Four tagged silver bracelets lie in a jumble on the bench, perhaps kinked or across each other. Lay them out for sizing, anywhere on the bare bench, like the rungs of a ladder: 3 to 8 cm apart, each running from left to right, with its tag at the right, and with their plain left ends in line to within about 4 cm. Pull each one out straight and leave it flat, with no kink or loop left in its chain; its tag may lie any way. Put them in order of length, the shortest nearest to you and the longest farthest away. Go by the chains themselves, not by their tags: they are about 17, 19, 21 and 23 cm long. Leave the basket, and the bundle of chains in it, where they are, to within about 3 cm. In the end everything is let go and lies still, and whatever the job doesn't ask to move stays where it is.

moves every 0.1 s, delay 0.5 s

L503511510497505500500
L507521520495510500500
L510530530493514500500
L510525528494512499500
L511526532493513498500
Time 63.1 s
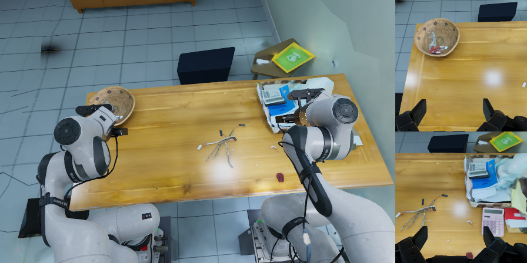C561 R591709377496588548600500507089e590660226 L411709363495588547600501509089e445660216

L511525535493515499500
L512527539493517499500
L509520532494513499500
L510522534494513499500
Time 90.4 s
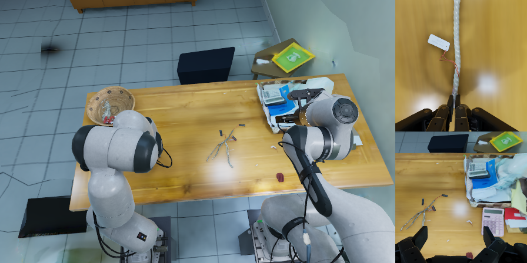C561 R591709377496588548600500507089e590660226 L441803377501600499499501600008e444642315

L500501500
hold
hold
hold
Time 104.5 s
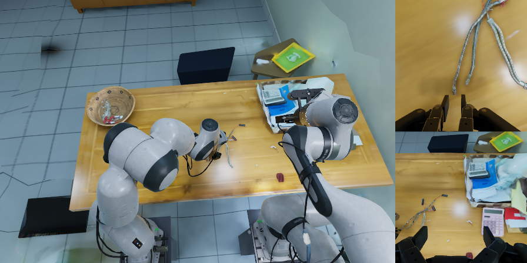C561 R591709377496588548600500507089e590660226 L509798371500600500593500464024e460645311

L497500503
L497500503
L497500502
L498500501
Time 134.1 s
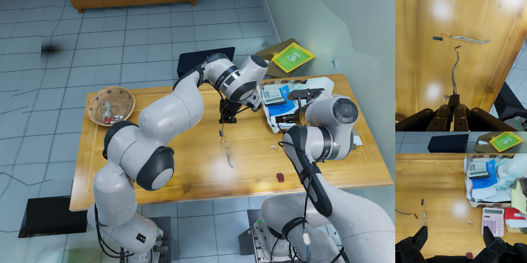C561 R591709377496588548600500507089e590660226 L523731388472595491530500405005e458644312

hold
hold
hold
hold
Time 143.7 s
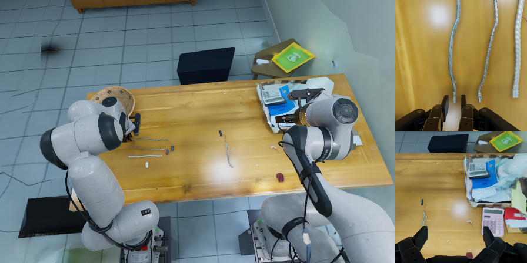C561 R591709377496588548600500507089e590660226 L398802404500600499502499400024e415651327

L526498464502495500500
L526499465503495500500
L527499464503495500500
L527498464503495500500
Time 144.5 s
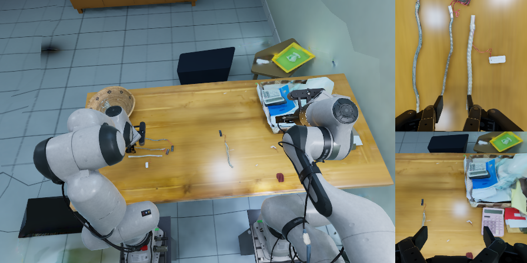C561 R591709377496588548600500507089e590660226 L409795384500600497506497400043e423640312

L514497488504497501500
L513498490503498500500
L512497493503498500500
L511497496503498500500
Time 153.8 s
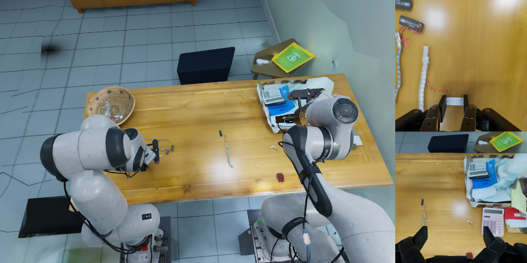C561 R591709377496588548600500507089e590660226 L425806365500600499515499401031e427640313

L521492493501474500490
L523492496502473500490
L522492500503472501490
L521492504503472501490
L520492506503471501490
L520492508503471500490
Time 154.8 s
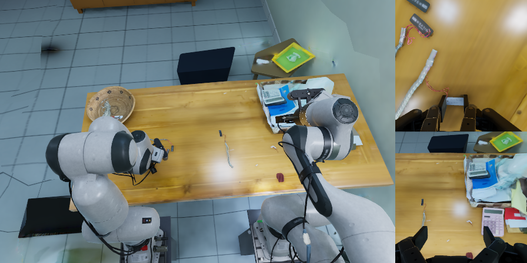C561 R591709377496588548600500507089e590660226 L434805360500600497554497416031e431639311

L519493519504471500490
L519493522504471500490
L518493525503471500490
L518494527503472500490
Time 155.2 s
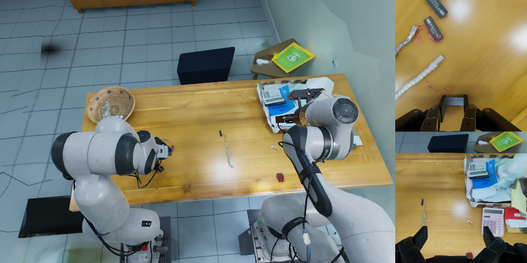C561 R591709377496588548600500507089e590660226 L440805359500600496576498435031e434639310

L517495529503472500490
L512496526503480500490
L511498526503481500490
L509499526503482500490
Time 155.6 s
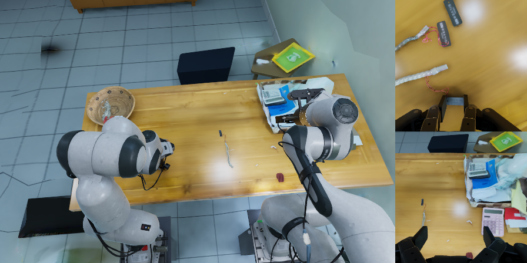C561 R591709377496588548600500507089e590660226 L445805360500600497591499459031e437639310

L509499526503482500490
L507499523503487500490
L507499523503487500490
L506498524504487500490
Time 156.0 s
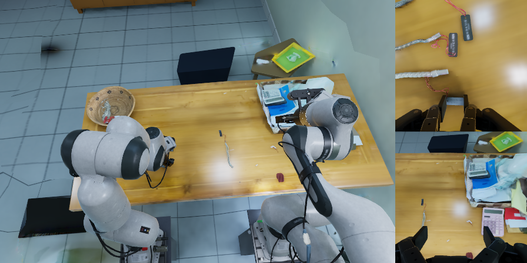C561 R591709377496588548600500507089e590660226 L449804363500600497598499482031e440639310

L507498525504485500490
L507498525503485500490
L506498523503489500490
L504498521503494500490
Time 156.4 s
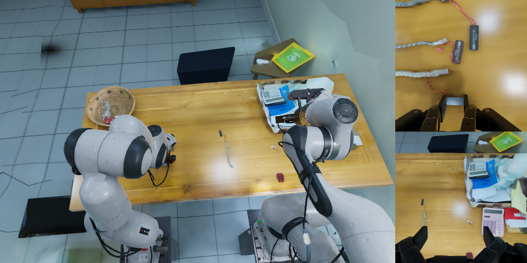C561 R591709377496588548600500507089e590660226 L451804365500600496600500497031e441640311

L503498519503497500490
L502498517503498500490
L502498517504498500490
L502498517504498500490
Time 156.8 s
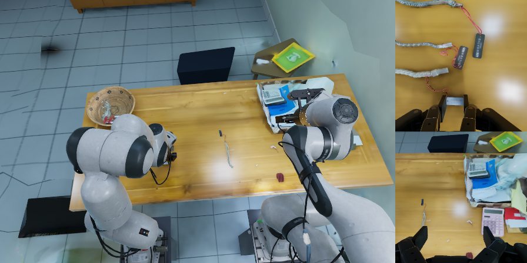C561 R591709377496588548600500507089e590660226 L452804367500600497599500510031e442640312

L503499515503499500490
L502500511
L501501507
L500501503
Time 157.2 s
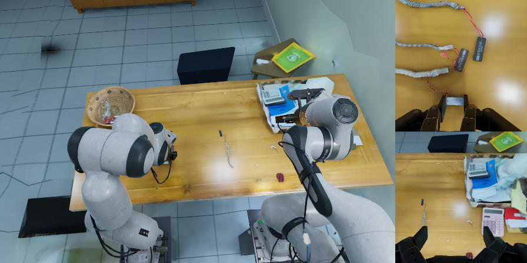C561 R591709377496588548600500507089e590660226 L452804368500600496599500513031e442640312

hold
hold
hold
hold
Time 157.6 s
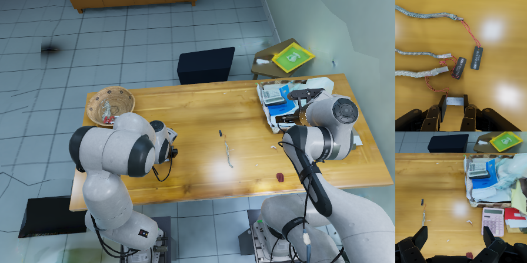C561 R591709377496588548600500507089e590660226 L453803371500600498599500514031e443641313

hold
hold
hold
hold
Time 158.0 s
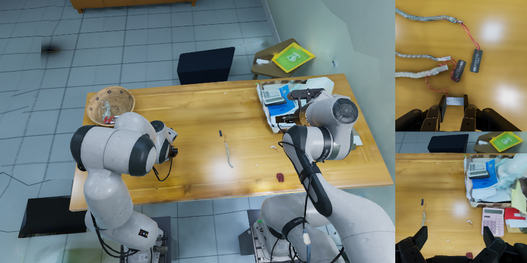C561 R591709377496588548600500507089e590660226 L453804372500600499599500514031e443641314

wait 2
L498500494500503500490
L497500490500506500490
L497500490500506500490
L496500489501508500490
L497499489501509500490
L497498489501510500490
L497497488500510500490
L497496489500511500490
L497496489500511499490
L498496491501509499490
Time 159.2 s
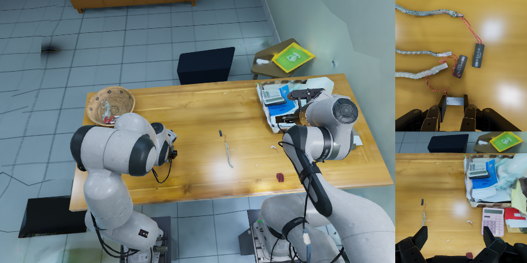C561 R591709377496588548600500507089e590660226 L452805370500600499599500511031e443641314

L498496494501507499490
L498496496500505500490
L498496497500504500490
L498495498500503500490
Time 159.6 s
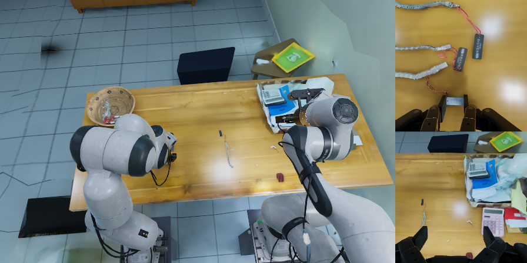C561 R591709377496588548600500507089e590660226 L452805367500600499600501504031e443641313

L498496498
L498496498
L499497499
L499498499
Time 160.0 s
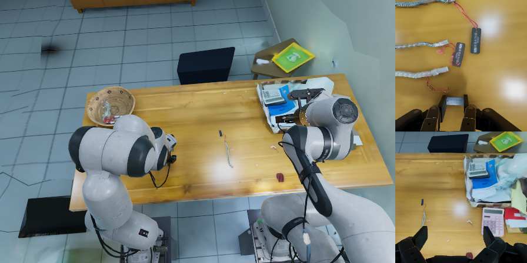C561 R591709377496588548600500507089e590660226 L451805366500600500600500500031e442641313

hold
hold
hold
hold
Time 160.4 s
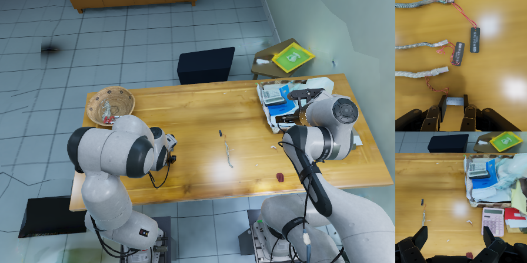C561 R591709377496588548600500507089e590660226 L451805366500600500600500498031e442640312

hold
hold
hold
hold
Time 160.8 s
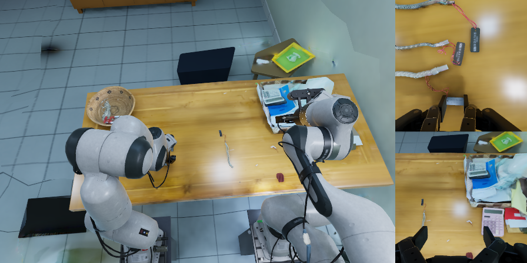C561 R591709377496588548600500507089e590660226 L451804366500600500600500497031e441640311

hold
L501500501500500500514
L501500501500500500510
L501500501500500500510
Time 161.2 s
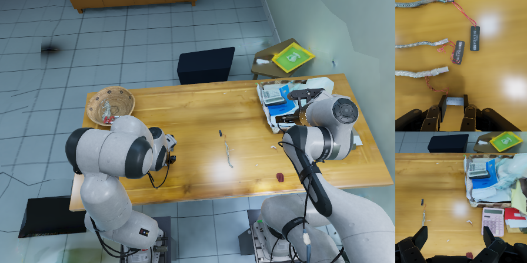C561 R591709377496588548600500507089e590660226 L451804365500600500600500497031e441640311

hold
L503487501
L505474501
L516465500500497500500
L526460499501493500500
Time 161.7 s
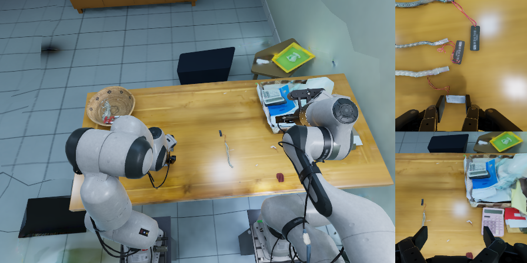C561 R591709377496588548600500507089e590660226 L451804365500600500600500497039e441640311

L538465496501491500500
L545472495501490500500
L544481494501490500500
L546487494501490500483
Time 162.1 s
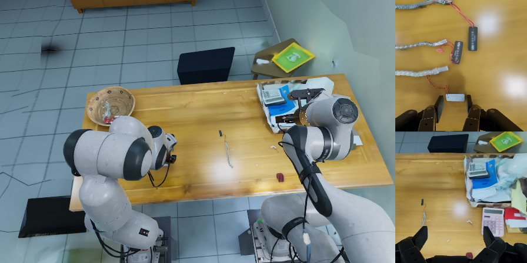C561 R591709377496588548600500507089e590660226 L452802365500600499600500496041e441639308

L547492495500489500483
L548493496500489500487
L550496497500488500500
L552498497500488500500
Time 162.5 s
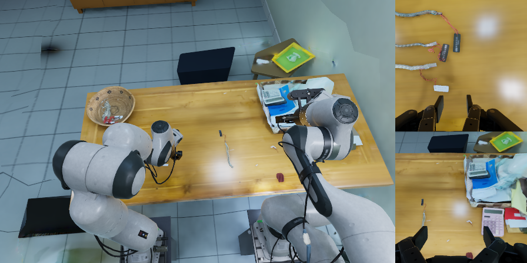C561 R591709377496588548600500507089e590660226 L460792365500600499600500502041e439635299

L552501497500488500500
L553504497499488500500
L553507498499488501500
L553508499499488501500
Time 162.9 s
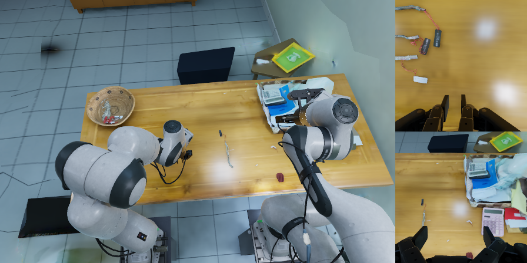C561 R591709377496588548600500507089e590660226 L473788364500600500599500511024e441634295

L554509499499488501500
L555509499499488500500
L554510499499489500500
L554511499499489500500
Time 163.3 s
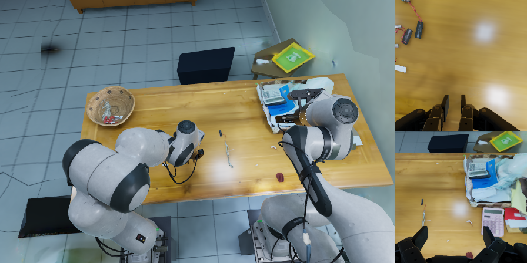C561 R591709377496588548600500507089e590660226 L489786362501600501597499523024e444635295

L554511499499488501500
L554512499499488501500
L554515499499488501500
L554518499500489501500
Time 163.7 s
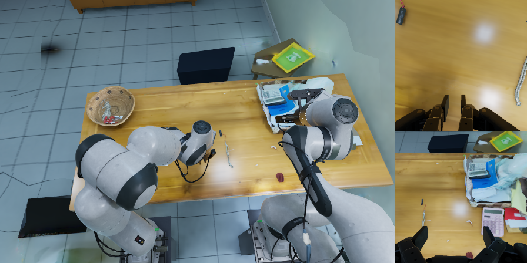C561 R591709377496588548600500507089e590660226 L503785361501600500594499533024e449636298

L550521499500489501500
L538520499499492501500
L532521500499493501500
L527520501500494501500
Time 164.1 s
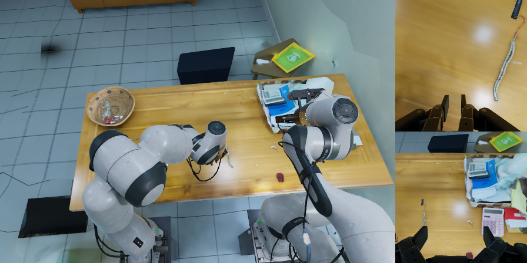C561 R591709377496588548600500507089e590660226 L518785360501600500591499542024e455639302

L525520501500494501500
L523519500500494501500
L520518501500495501500
L517516501500496501500
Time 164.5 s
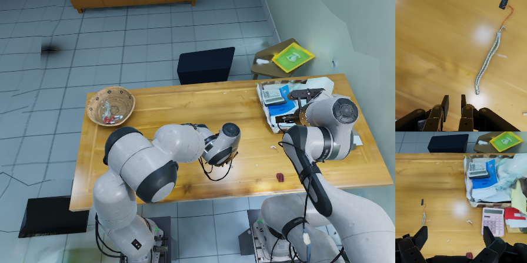C561 R591709377496588548600500507089e590660226 L530788359501600500587499550024e461642305

L514515502500496501500
L513515501500497501500
L513515501501497501500
L512515501501497501500
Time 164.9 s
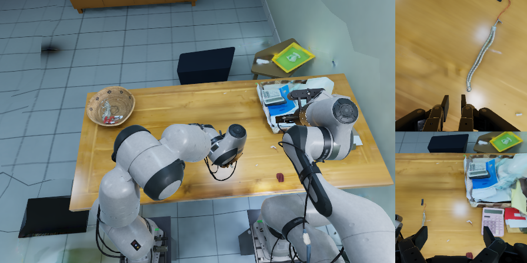C561 R591709377496588548600500507089e590660226 L536790359501600499584500554024e465645308

L510514501501497501500
L507512501
L505511502
L503511502
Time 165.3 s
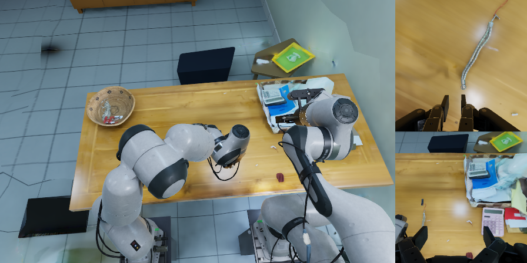C561 R591709377496588548600500507089e590660226 L540792359501600499583500556024e467647309

L503510502
L503510501
L503510501
L503507501
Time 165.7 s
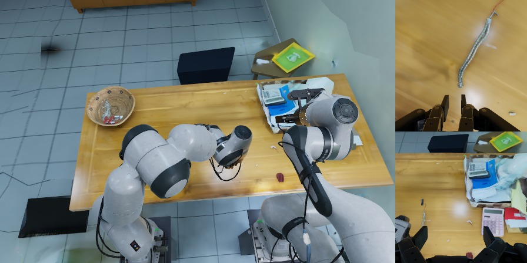C561 R591709377496588548600500507089e590660226 L542793359501600499582500557024e469648309

L503504501
L502501502
L501499502
hold
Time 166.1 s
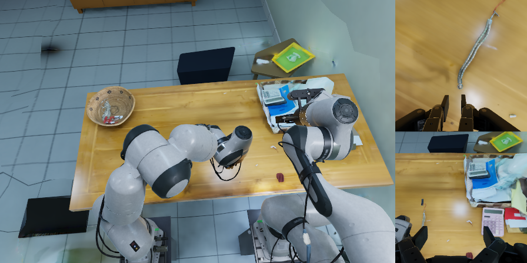C561 R591709377496588548600500507089e590660226 L542794359500600499582500557024e470649310

hold
hold
L499499499
L498499498
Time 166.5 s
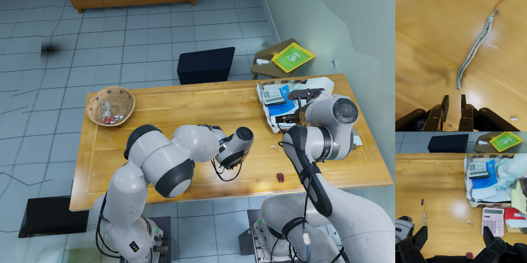C561 R591709377496588548600500507089e590660226 L543796359499600500582501558024e471650310

L498499498
L498499498
L498499498
L496506504
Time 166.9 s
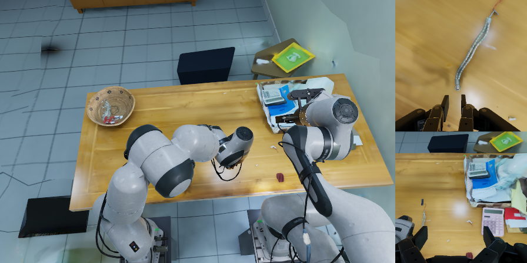C561 R591709377496588548600500507089e590660226 L543796359500600500581500558024e471650311

L493512509
L492516513
L493516512
L496517509
L499516506
L501515504
L502514504
L502513504
L502511505
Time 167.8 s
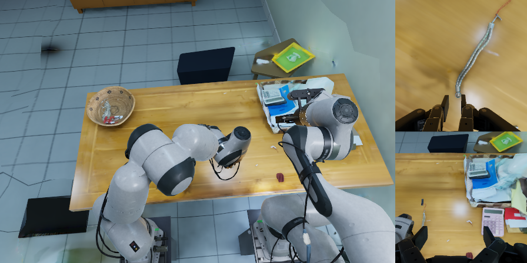C561 R591709377496588548600500507089e590660226 L541798361500600500581500559024e472651312

L502510505
L503509505
L503508506
L503507506
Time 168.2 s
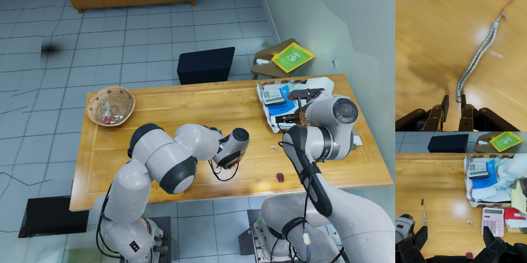C561 R591709377496588548600500507089e590660226 L540802362500600500581500559024e473653313

L503506506
L503506506
L503506505
L503506505
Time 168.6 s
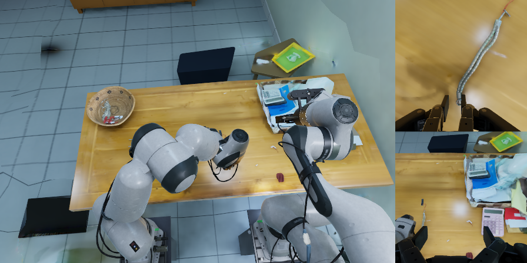C561 R591709377496588548600500507089e590660226 L540804361500600500581500559024e474654314

L502505503
L502502502
L500502500
L499502499
L498502498
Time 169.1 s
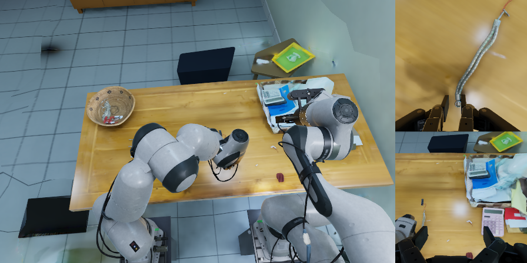C561 R591709377496588548600500507089e590660226 L540805362500600500581500558024e474654315

L498502498
L498502498
L498502498
L498502498
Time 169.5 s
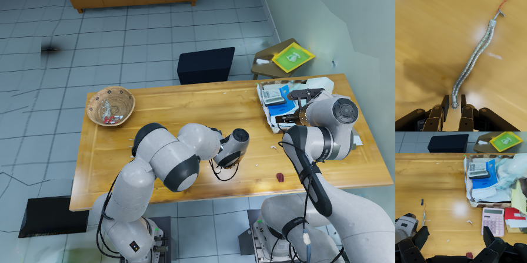C561 R591709377496588548600500507089e590660226 L541805363500600501582499558024e475655315

L498502498
L498502498
L498502498
L498502498499500500476
L498502498499500500476
L498502498499500500480
L500500500500500500489
L500500500500500500491
L500500500500500500491
L500500500500500500491
L500487500498500499491
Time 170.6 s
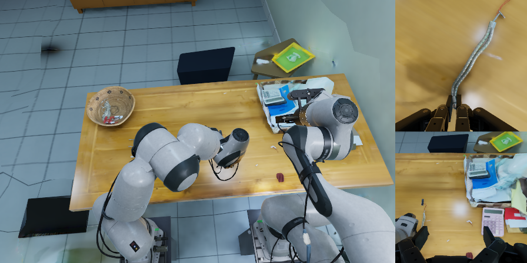C561 R591709377496588548600500507089e590660226 L541805363500600500582500558010e475655315

L499473501496501498491
L498455502492502496491
L498438503489503493491
L497422505487507491491
L496414505486510490491
L493414506488515491491
L493417506489519492491
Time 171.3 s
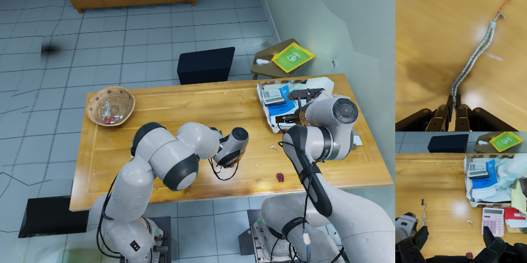C561 R591709377496588548600500507089e590660226 L541805364500600499582500557009e474655316

L492423507492522494491
L493427508494525496491
L494429509495526497491
L494430510496527497491
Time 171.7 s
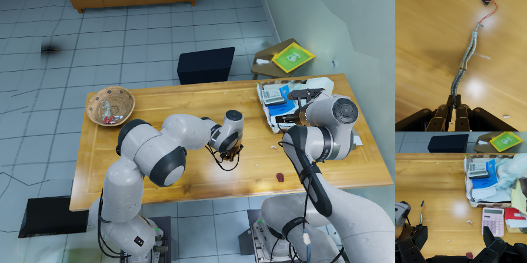C561 R591709377496588548600500507089e590660226 L539788367507599485586502551009e464649316

L496447506498519498491
L497464503499512499491
L499479498500506500491
L499486495500504501491
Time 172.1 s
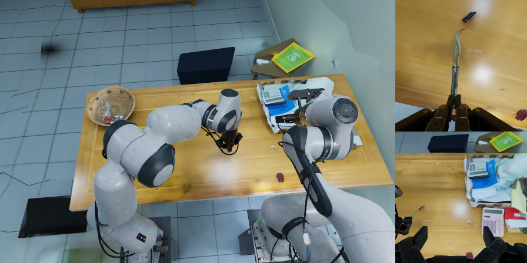C561 R591709377496588548600500507089e590660226 L535771371507597475594502534009e458645314

L500488495
L500488497
L500489498
L499491499
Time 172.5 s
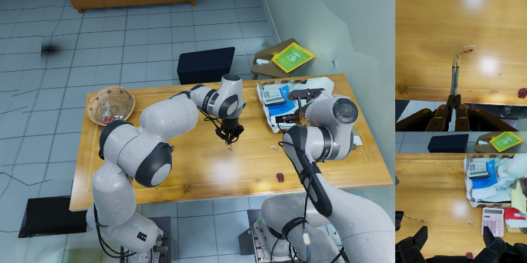C561 R591709377496588548600500507089e590660226 L534757375505595470599500514009e456644314

L498493499
L498496499
L498499499
hold
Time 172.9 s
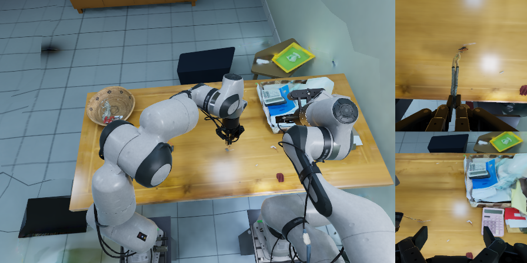C561 R591709377496588548600500507089e590660226 L534756374503595469599500512009e456644313

L499502499
L499502499
L499502498
L499502498
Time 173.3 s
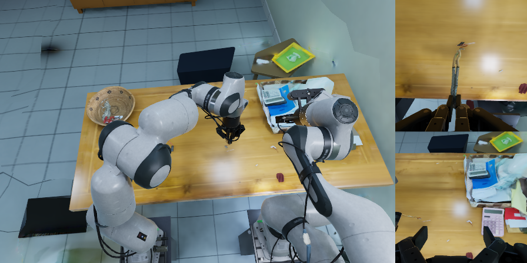C561 R591709377496588548600500507089e590660226 L534753374503595470599500511009e456644313

L500502499
hold
hold
hold
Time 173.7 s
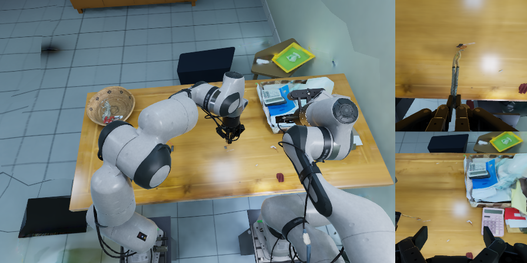C561 R591709377496588548600500507089e590660226 L534753374503595470599500511009e456644312

hold
L489502498501507499491
L477505496501515499491
L467507494501523499491
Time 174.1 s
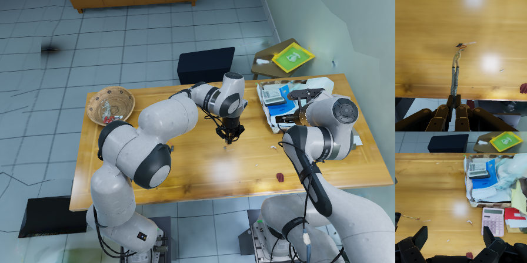C561 R591709377496588548600500507089e590660226 L533754373503595470599501511009e455644312

L461507493500526499491
L459506491500528499491
L459505490500529499491
L459505489500529500491
L459504489500529500491
L459504489500529499491
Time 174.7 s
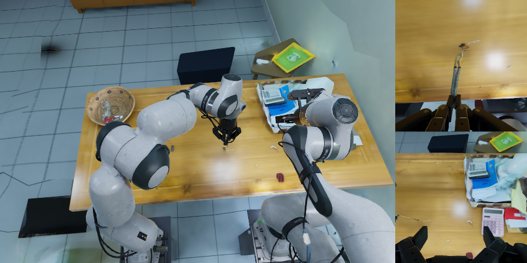C561 R591709377496588548600500507089e590660226 L528756373499595470600501498009e454643311

L459505490500529499491
L459505491500529499491
L460506491501529498491
L461506491501529498491
